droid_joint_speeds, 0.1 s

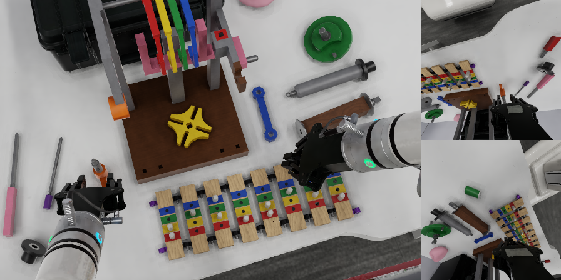R joints 18 97 -136 -84 48 39 163, 311 -106 60, 28 42 -87, -85 53 -1, 7. L joints -5 -109 136 87 14 -41 128, 355 166 54, 63 -12 -77, 19 98 0, 36. Camera 110 69 822, 32 -9 -94, -27 -96 0

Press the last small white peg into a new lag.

[-0.12, -0.09, -0.03, -0.08, 0.02, -0.05, -0.05, 1.00, 0.00, 0.00, 0.00, 0.00, 0.00, 0.00, 0.00, 0.41]
